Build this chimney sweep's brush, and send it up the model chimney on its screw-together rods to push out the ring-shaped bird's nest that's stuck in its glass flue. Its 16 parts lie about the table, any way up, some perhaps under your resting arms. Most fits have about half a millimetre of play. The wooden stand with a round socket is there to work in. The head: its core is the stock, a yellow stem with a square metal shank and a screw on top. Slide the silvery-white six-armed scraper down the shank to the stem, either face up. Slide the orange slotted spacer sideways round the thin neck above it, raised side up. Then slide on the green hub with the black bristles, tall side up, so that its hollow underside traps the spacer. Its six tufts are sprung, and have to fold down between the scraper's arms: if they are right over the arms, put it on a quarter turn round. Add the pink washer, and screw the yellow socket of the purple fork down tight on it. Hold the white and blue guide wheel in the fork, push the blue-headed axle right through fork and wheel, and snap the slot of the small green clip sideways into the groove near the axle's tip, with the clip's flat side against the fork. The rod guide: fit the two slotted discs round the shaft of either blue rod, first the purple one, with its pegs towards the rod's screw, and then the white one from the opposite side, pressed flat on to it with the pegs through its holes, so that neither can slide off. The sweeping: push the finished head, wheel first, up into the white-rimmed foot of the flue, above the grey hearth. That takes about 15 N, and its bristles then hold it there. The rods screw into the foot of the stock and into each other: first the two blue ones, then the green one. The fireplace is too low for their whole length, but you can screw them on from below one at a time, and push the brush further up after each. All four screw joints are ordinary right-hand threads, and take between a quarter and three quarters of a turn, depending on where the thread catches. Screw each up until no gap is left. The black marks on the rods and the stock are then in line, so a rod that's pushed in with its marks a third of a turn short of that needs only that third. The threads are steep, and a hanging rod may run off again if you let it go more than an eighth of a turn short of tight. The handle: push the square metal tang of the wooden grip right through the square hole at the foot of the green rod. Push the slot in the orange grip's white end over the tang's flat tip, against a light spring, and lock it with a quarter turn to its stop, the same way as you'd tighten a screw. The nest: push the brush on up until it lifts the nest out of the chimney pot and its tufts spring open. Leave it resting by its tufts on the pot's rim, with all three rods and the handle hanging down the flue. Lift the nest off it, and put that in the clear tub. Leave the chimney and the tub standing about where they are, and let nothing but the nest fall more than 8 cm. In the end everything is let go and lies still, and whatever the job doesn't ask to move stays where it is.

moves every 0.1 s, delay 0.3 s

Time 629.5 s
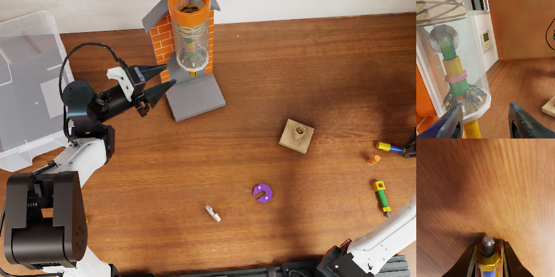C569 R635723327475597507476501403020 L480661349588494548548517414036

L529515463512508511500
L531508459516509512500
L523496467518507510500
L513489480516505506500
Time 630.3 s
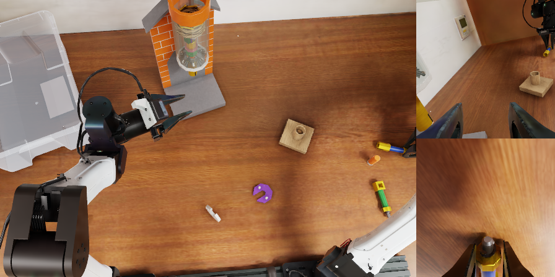C569 R635723327475597507476501403020 L489673337591504541538527412036

L505485494506502500500
L505485494505502500500
L505485494505502500500
L505485494505502500500
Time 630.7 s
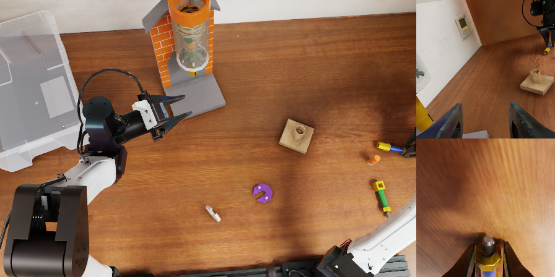C569 R635723327475597507476501403020 L489673337591504541538529412036

L505485494505502500500
L505485494505502500500
L505485494505502500500
L505485494505502500500
L504488495504501500500
L502493498
L501498499
hold
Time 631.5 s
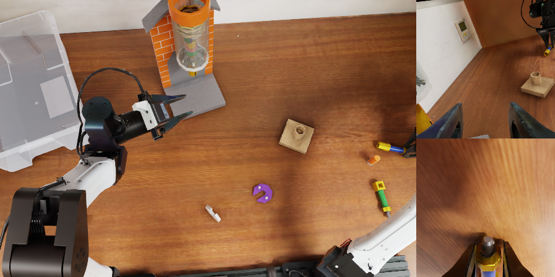C569 R635723327475597507476501403020 L489671336592503540537532413036

hold
R499486501 L510504505502502502524
R499473502501498500490 L520509510504503504524
R497468509505494497490 L530514517506503506511
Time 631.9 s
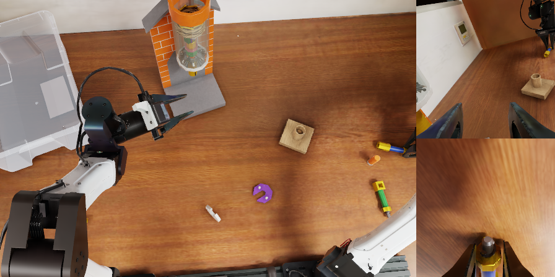C569 R635723327475597507476501403020 L490670336592502540537533413036

R499464519510491493490 L533518524507502507500
R498461525514487490490 L532520526508502507500
R494462527516485489490 L533520524509502508500
R487467526515483490490 L534522522509502508500
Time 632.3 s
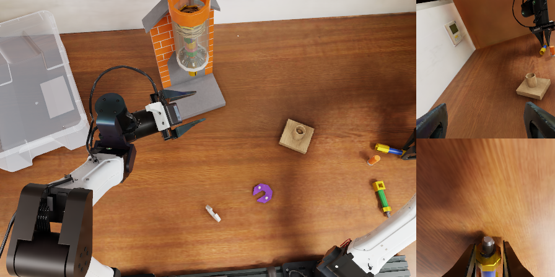C569 R633721325472596505477498403020 L499674337594506534530536412060

R484474523513482491490 L535522520510502508500
R483477522513482492490 L535524518510502508500
R483476522514482492490 L535526516509503509500
R482474523514482492490 L535526515509503509500
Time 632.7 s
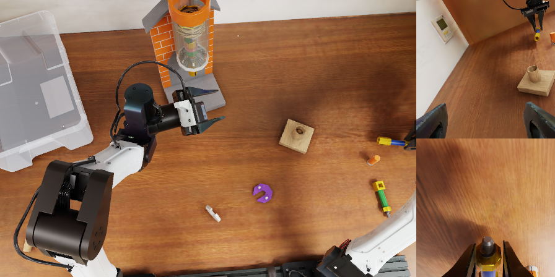C569 R633716330481597513487510401020 L509680341594511531524543413060

R481472523515482492490 L535526513510503508500
R480472523515482492490 L535527511510504508500
R479473522514482492490 L535529509509504508500
R479473522514481492490 L535529507510504508500
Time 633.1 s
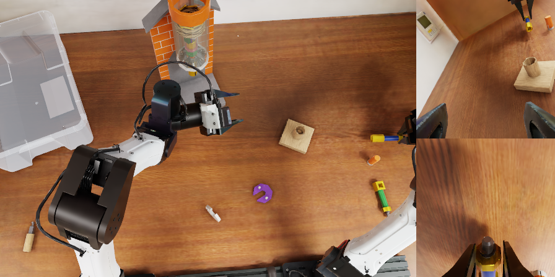C569 R629716335486597520502520402020 L521688343595518527515550415060

R477472522515481491490 L536530505510504508500
R478472520514482492490 L532528505509504508500
R475471520515480491490 L531529504508504508500
R473470522517478490490 L530528503509505508500
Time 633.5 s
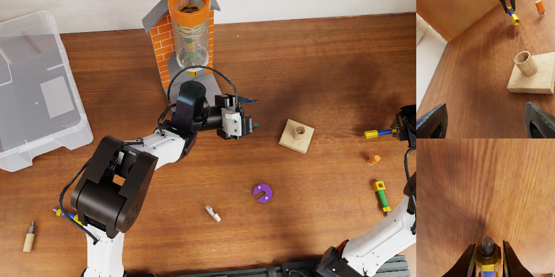C569 R625714339490595528517530406020 L532696342594524523505558419060

R469469522518476489490 L527526502508504506500
R467468521518475488490 L523524501507504505500
R466468519518475488490 L514517504505502503500
R465468517518475487490 L508511507503500502500
